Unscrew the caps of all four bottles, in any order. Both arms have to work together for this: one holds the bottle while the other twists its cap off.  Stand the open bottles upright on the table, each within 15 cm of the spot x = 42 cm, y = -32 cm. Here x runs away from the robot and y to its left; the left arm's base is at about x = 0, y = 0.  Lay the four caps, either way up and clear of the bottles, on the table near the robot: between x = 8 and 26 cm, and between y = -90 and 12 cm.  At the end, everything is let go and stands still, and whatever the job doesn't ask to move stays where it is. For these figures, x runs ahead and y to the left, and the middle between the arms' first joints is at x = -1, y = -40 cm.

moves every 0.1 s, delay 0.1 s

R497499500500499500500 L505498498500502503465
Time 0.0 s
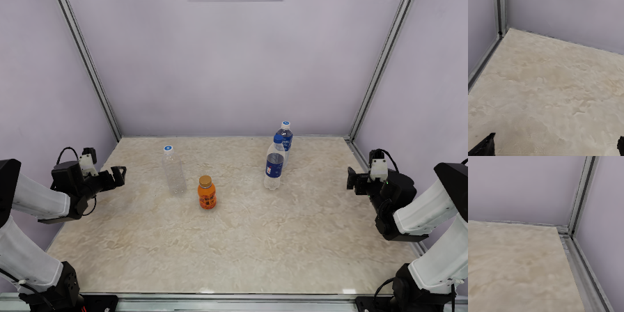C540 R610632391513511599598485488094 L391639398506535593597477502094

R494498499500498500500 L510495496499503505465
R485496497500495501500 L524488490498508513477
R477493496501492502500 L535479484499513521500
R464488493502487503500 L546470478500519529500
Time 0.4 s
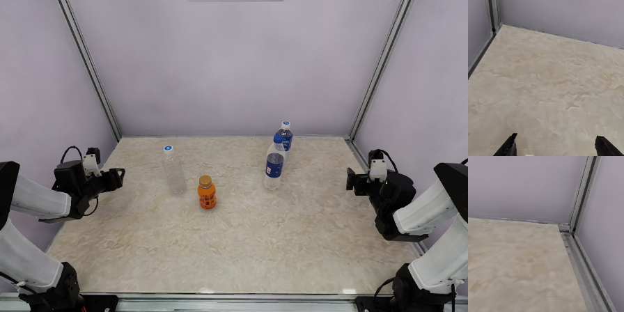C540 R609633391512512599598485490094 L396638397510537592598481498060

R456484492503484504500 L551470473499522535500
R448483490503480505500 L553476469498523538500
R443483489502478506500 L554478469498524540500
R442485487501477506500 L552475471500525540500
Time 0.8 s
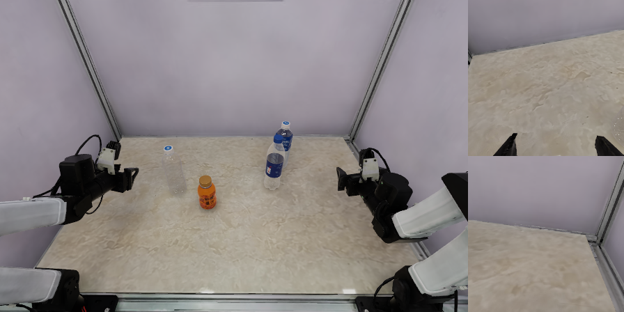C540 R597629389497510599599487504094 L415627388522538590596510473060

R441486486500477506500 L551470473502526540500
R442486486499477506500 L552468473503527539500
R442486486498477506500 L553469473503527539500
R443484487498477506500 L554470473504527538500
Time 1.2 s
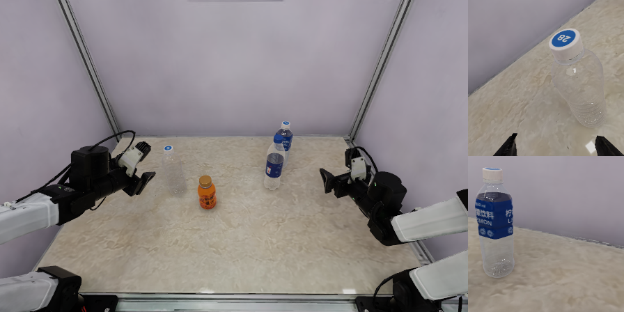C540 R579625386475509596596490526094 L435618379535544583574541447060

R443479488498478507500 L554470474505527538500
R448478489499480507500 L553472476507526537500
R452479490499482506500 L552475478508526536500
R462482491499485505500 L543479482508522532500
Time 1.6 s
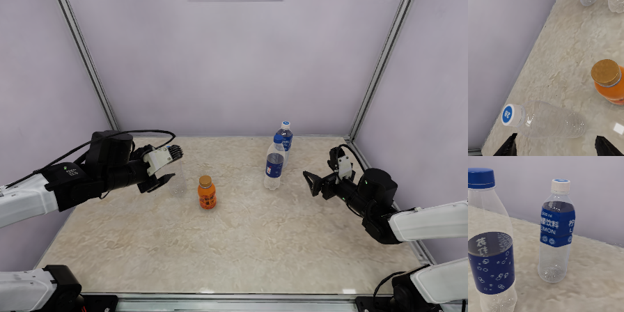C540 R563622382455510589589495546094 L457607370546551573537564433060

R468483493499487505500 L534481485508518528500
R477484495499490504500 L520486491507512521500
R482484496500493504500 L512489495506508516500
R488484498501495504500 L503493499505503510500
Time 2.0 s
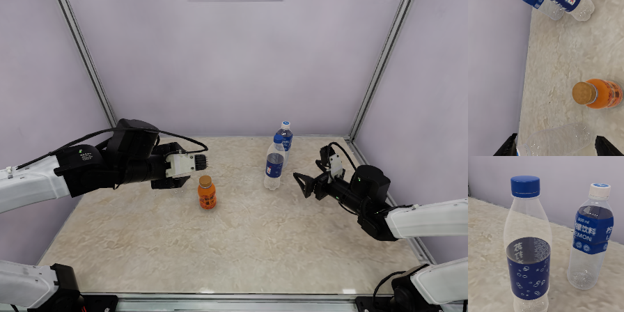C540 R555621380445512583583498555094 L469602365548557567507573432060

R491484499502496504500 L500493501504501506500
R494484500502497504500 L499492502503500503500
R495483501503498504500 L499491503503499502500
R495483501503498503500 L500491503
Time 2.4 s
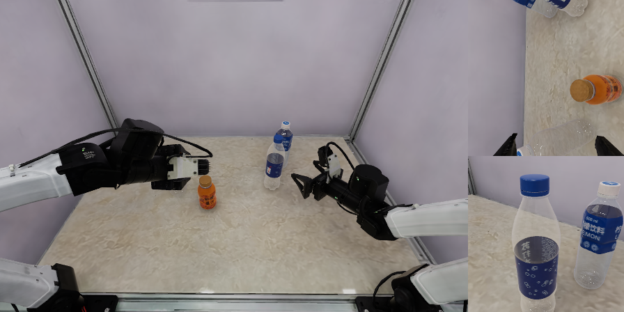C540 R554621379444513582582499557094 L470603364546559567500575434060

R495483501503498503500 L500490503
R496484501503498503500 L501491502
R497490499502499502500 L500494502
R498498499
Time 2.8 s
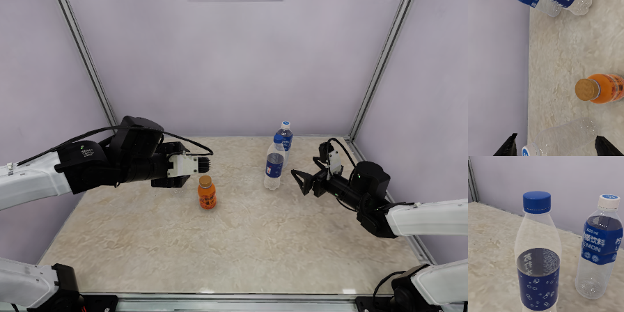C540 R553618380443510581582499558094 L470601364545558568500576435060

hold
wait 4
R498505503
R495509506499500500500
R488520514
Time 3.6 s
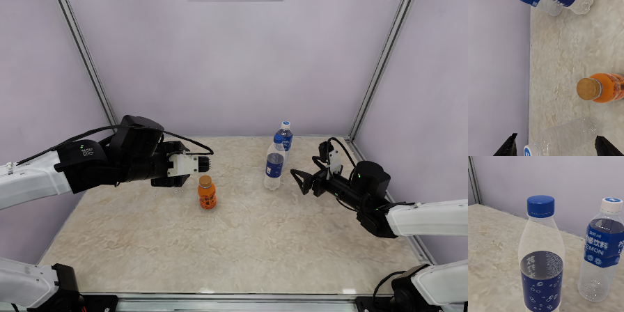C540 R552618380442509581581500559094 L470600365544558569500576436060

R483526522499499500500
R478528528
R477525530504500502500
R474516535507501504500
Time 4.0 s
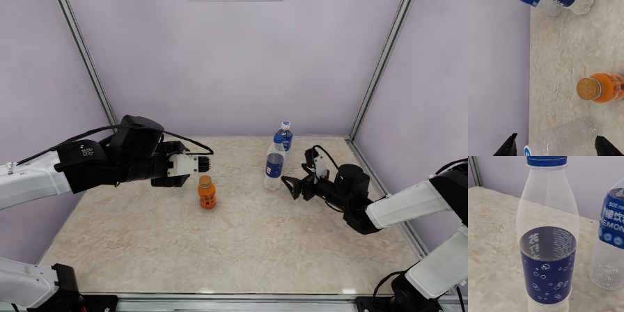C540 R546630385440517578579502561094 L470600365544558569500576436060

R472511539509501504500
R474501539509502504500
R477497536508502504500
R485494525506502503500
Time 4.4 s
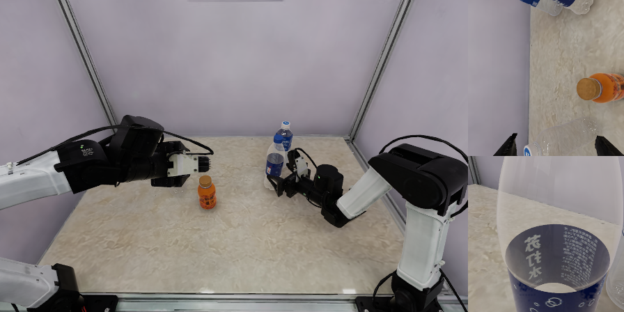C540 R537638396439514578579501562094 L470600365544558569500576436060

R491496518504502502500
R498500509
R500501505
R501502503
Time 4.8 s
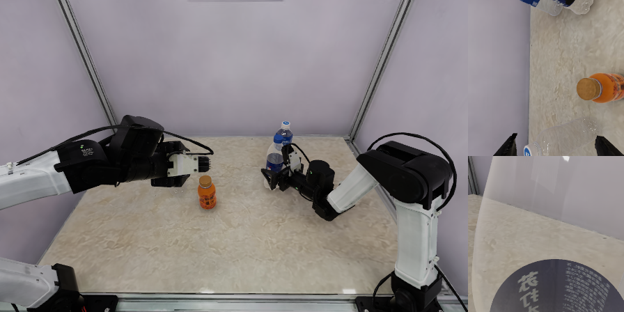C540 R533636401439509578579500562094 L470600365544558569500576436060

R501502503
R502502503
R502502503
R502502502
R501500502
R501498501
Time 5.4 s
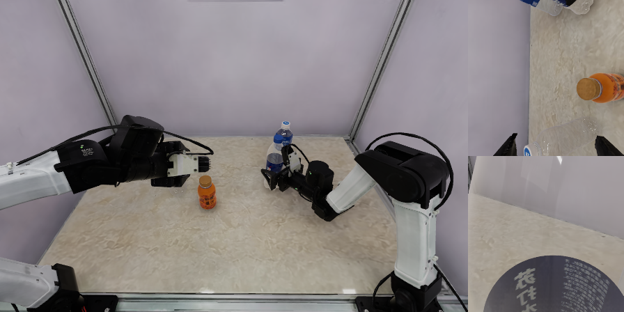C540 R534637402439510579579500561094 L470600365544558569500576436060

R501498501
hold
hold
hold
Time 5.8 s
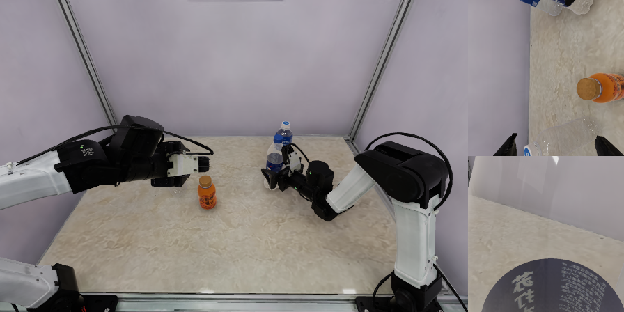C540 R534637402440509579580500560094 L470600365544558569500576436060

hold
R500500500500500500460
R500500500500500500460
R500500500500500500466
R500500500500500500489
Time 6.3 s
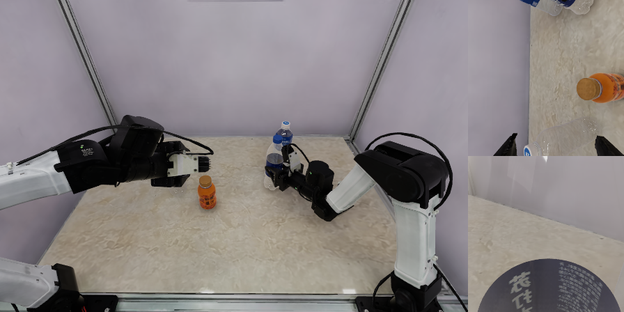C540 R534637402440509579580500560057 L470600365544558569500576436060

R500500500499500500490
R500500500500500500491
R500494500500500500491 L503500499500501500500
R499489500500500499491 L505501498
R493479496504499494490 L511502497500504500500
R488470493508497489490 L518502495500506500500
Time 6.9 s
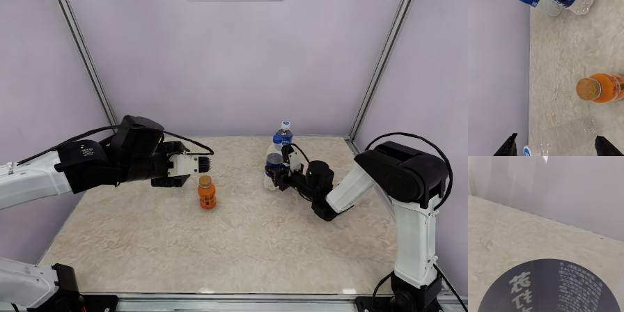C540 R534637402440509579580500560056 L470601364544558568499576435060

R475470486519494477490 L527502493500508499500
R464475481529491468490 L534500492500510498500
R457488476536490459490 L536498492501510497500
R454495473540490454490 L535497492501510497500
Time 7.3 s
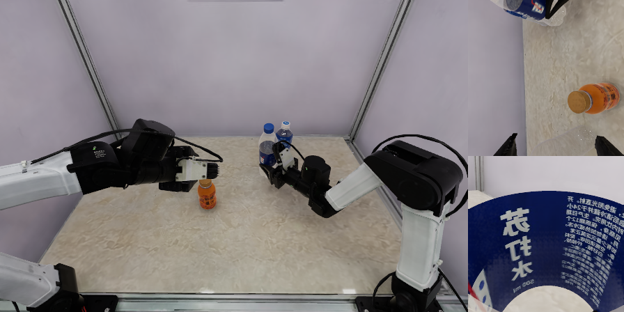C540 R528630399437508577576483563055 L475603362547560565494575434060

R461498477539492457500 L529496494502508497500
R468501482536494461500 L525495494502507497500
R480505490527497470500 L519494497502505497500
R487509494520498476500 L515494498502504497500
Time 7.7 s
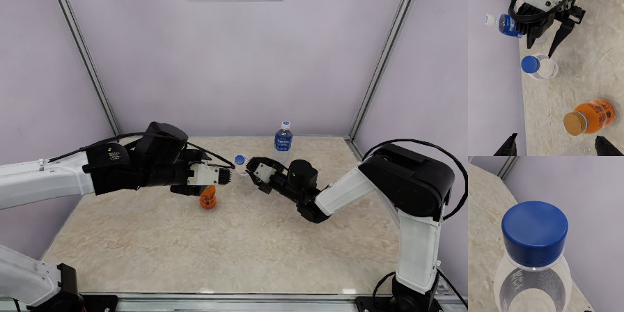C540 R512627391430505571550433554045 L484604360552560560489575435060

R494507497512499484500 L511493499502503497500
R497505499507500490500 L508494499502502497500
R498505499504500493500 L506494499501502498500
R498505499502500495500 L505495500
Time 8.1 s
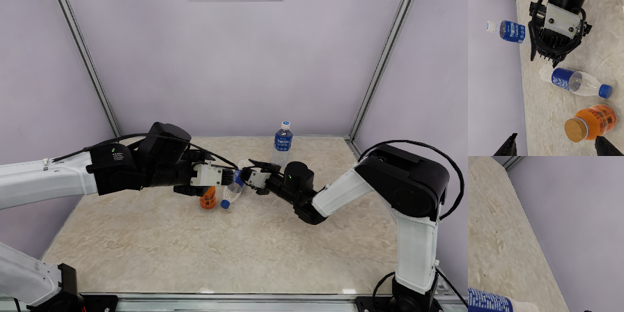C540 R511628390430506571540420545045 L486604359554560560488575435060

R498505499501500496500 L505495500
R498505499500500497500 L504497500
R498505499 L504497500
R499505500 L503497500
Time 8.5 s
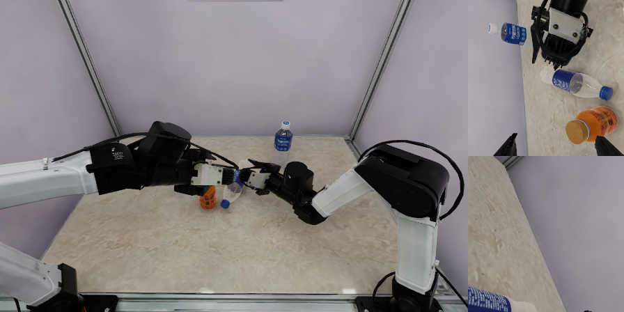C540 R510628390430506571538419544045 L487603359555559559488576436060

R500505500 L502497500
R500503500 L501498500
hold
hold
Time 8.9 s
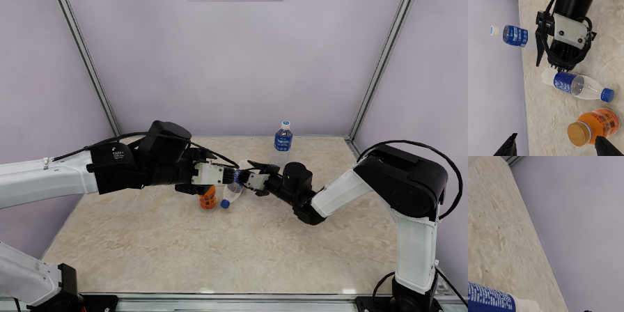C540 R510629390430508571537418545045 L487603359556558559488576436060

hold
hold
R499499502500499498539
R497498503499499496539
R494498508498498490526
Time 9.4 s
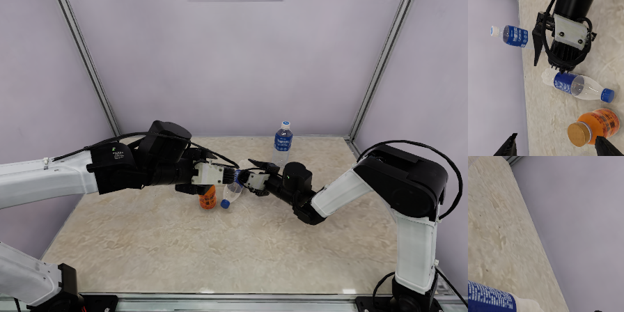C540 R510630390431509571536418545069 L487603359556558559488576436060

R492497512497497485500
R491495515496495478500
R491494514495493474500
R493494512494491471500
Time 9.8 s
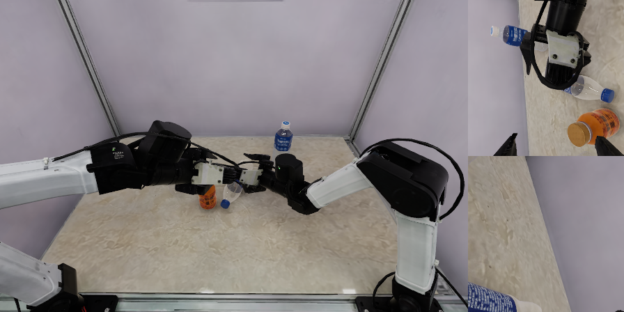C540 R506630394431521569523415548083 L487603359556558559488576436060

R498499510493490468500
R504506507492488466500
R508512502491487464500
R512518497490484462500
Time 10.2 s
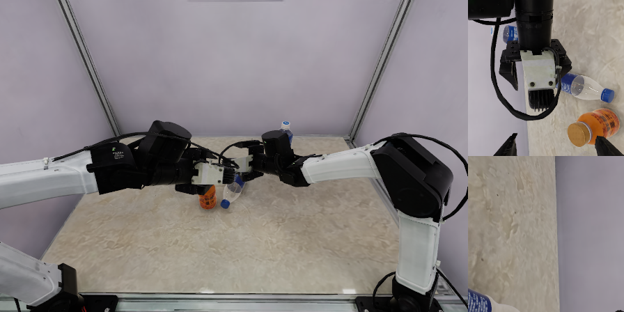C540 R501625400434540563497414551083 L487603359556558559488576436060

R514526493489483461500
R519536489488480459500
R524541485486479457500
R528539481486476458500
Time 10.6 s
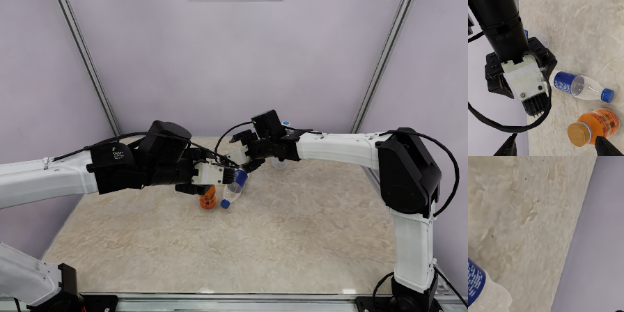C540 R501625401443562553463422551083 L487603359556558559488576436060

R530535479486474459500
R531532478487475464500
R530530479487477468500
R529526480488482475500
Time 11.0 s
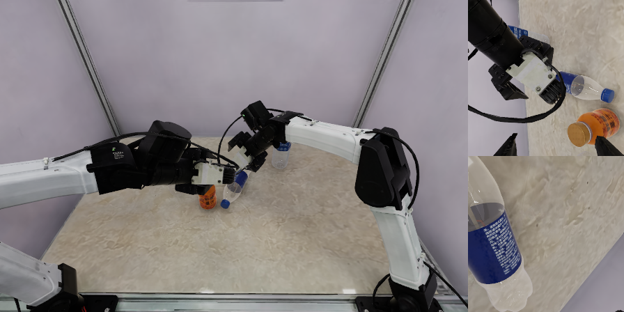C540 R504630400457582537430444544083 L487603359556558559488576436060

R526521483490487481500
R523516486492492487500
R518510491494496492500
R514507495495498495500
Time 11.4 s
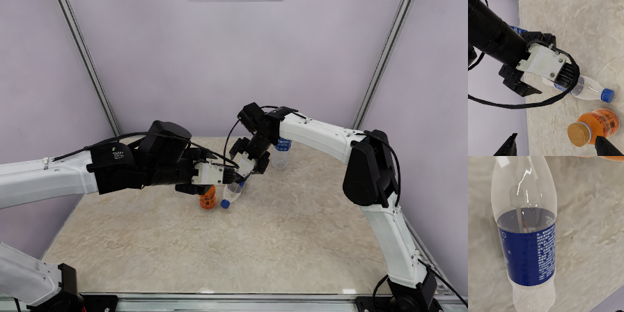C540 R508634396467591527416459536083 L487603359556558559488576436060

R512506498496500496500
R511506499496500497500
R510506499497500498500
R506504498
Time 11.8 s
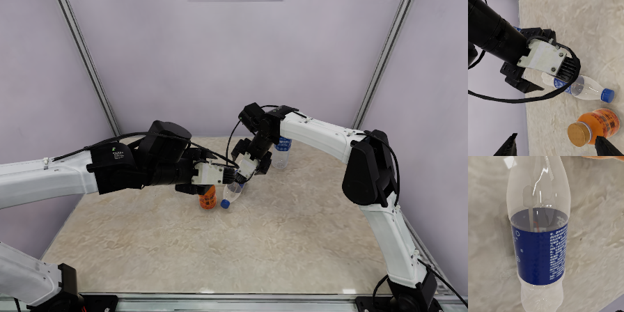C540 R510635396469592524415462536083 L487603359556558559488576436060

R501502498
R499502496
R499502496
R499502496
